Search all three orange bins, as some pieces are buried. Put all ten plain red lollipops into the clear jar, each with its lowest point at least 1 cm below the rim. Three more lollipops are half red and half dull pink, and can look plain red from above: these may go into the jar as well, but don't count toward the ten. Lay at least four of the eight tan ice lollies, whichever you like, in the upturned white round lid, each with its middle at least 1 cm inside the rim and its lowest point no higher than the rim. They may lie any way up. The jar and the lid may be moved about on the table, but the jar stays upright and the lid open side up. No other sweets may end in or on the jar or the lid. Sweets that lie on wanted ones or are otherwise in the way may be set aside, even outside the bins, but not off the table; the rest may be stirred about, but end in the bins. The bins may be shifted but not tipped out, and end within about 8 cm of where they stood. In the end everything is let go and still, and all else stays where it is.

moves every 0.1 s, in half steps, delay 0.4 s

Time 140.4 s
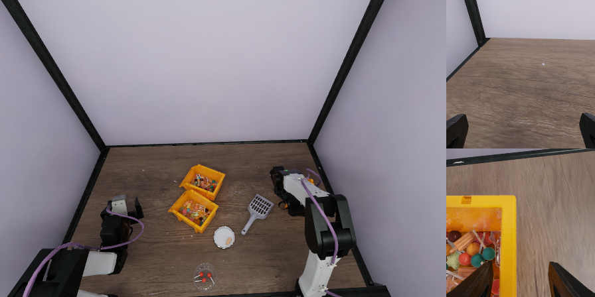C549 R587704344565576494492500400043 L403694349473522594596505526088

R501492482
R501492482
R501492482
R501492482
R501492484
R501492486
R501492488
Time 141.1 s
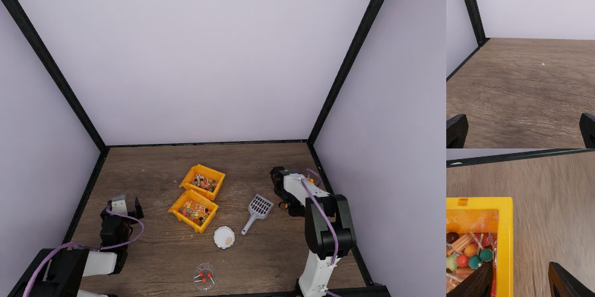C549 R588704343565576493491499400043 L403694349473522594596505526088

R501494490
R498498492
R496502494
R496502496
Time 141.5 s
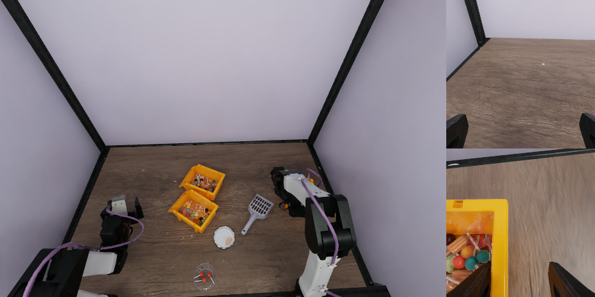C549 R588704342565575492490498401043 L403694349473522594596505526088

R496502496
R496502496
R496502496
R496502496
R496502496
R498502496
R498502496
R498502496
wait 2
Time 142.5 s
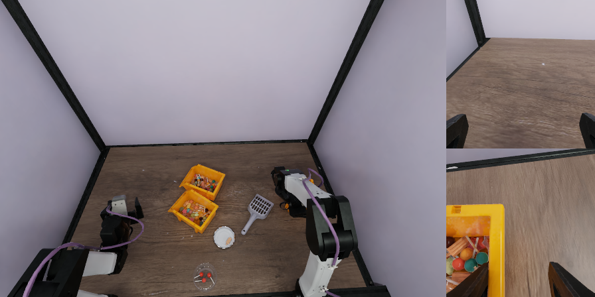C549 R588703341565576492489499401043 L403694349473522594596505526088

R496492500
R492482504
R485460513
R477436525
R472418535
R468418534
R473438523496492500500
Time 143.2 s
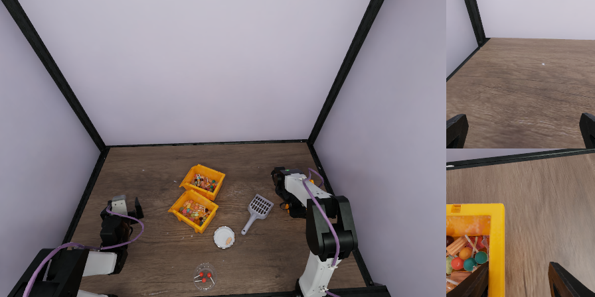C549 R588702340564576489488496401043 L403694349473522594596505526088

R481458515492488502500
R489484511485470509493
R495494518483454517493
R499494526485430525486
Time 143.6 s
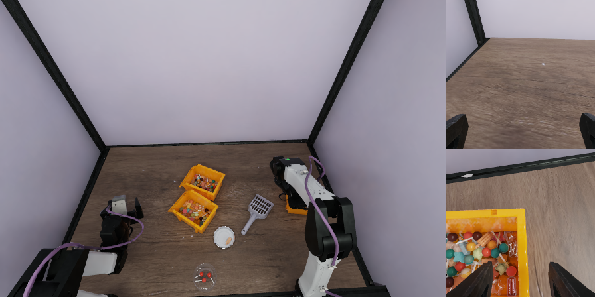C549 R584688346563577494488502401043 L403694349473522594596505526088

R500494532486414531489
R504494538490402532492
R499496550492394530500
R495502556497386526500
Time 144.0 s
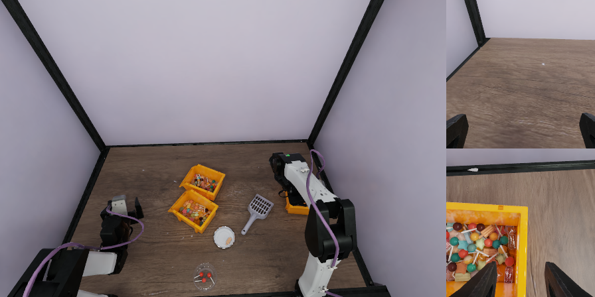C549 R583687346559580496503493400034 L403694349473522594596505526088

R493502560499384522500
R493500562505380516500
R493494564509380513500
R491492562514384507500
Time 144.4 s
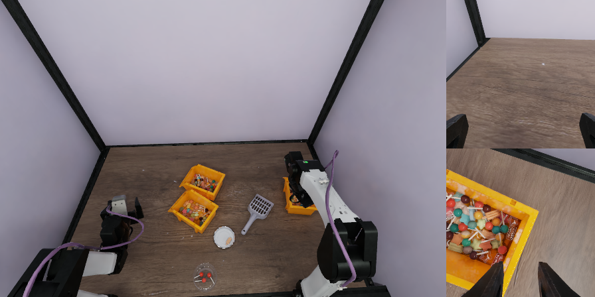C549 R585685345543589511543490410027 L403694349473522594596505526088

R491488562518390503500
R489490555520408499500
R489488551520426499500
R489488545518448497500
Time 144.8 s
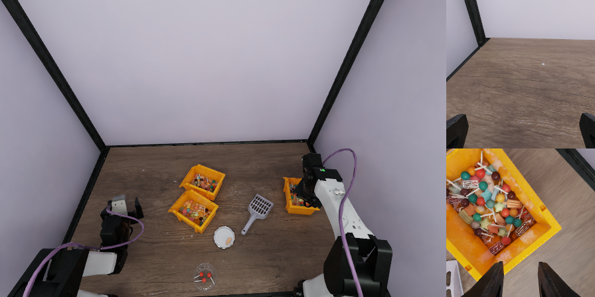C549 R586686347524594525580495441027 L403694349473522594596505526088

R492486544518466497500
R496486540516478497500
R500488536516486497500
R502488534516490497500
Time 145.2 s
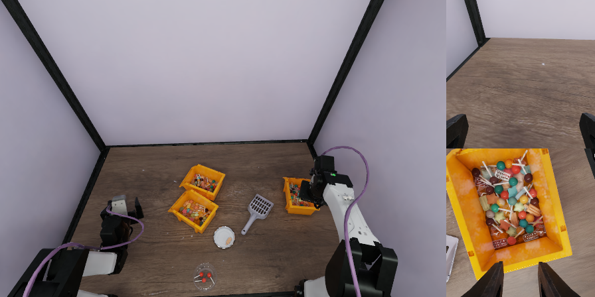C549 R586686349511594533596499471027 L403694349473522594596505526088

R502488534516492497500
R502488534516492497500
R504488534514492497500
R504488534514492497500
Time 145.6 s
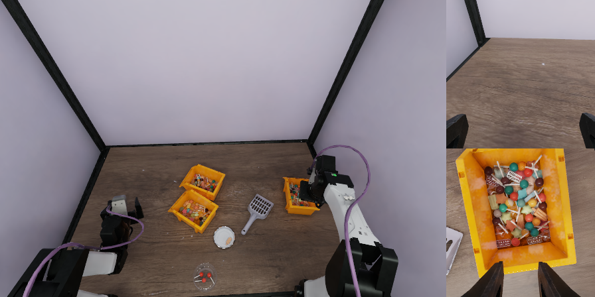C549 R585686350509594534597499477027 L403694349473522594596505526088

R504488534514494497500
R504488532514494497500
R504488534514494497500
R502488534514494497500
R502488534514494497500
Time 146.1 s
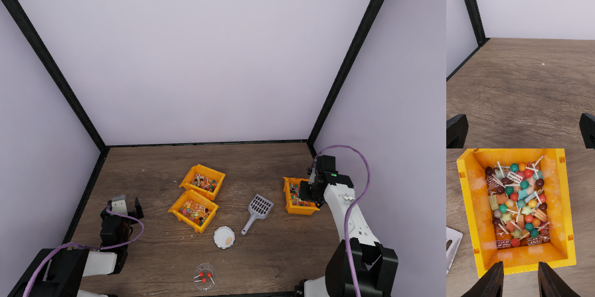C549 R585686350509594534598499478027 L403694349473522594596505526088

R502488534514494497500
R502488534514494497500
R502488534514494499500
R502488532514494499500
R503490526512496499500
R503492522510496499500
R503492520508498498500
R503494518508498498500
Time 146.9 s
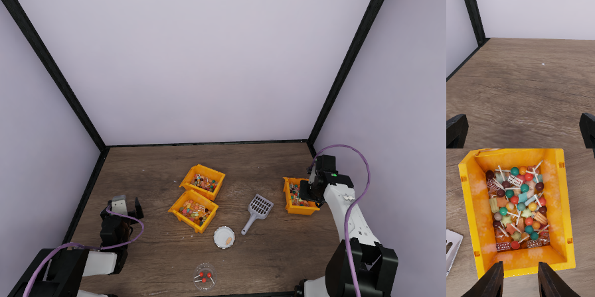C549 R585686351509593536598499479027 L403694349473522594596505526088

R503494516508498498500
R503494516508498498500
R503494516506498498500
R503494516506498498500
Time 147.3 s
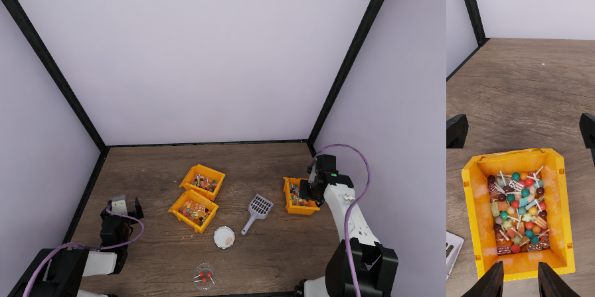C549 R585685352509592538598499479026 L403694349473522594596505526088

R501494516506498498500
R503498524498498502500
R504502534490496505500
R507510558469496512493
R512520577451494517493
R510526575443494521487
R507534554437494523491
R497536514447494519494
